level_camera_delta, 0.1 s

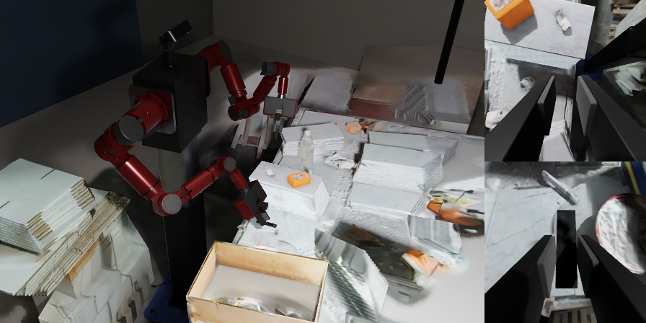R 88 1221 1371, 51 83 -23, -40 -1 -92, 21. L 166 1074 1839, -10 93 -36, -97 -1 25, 22. Camera 1344, 0 56 83, 100 0 0

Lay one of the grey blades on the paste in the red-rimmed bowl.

R495512465501514501496 L500500500500500500501
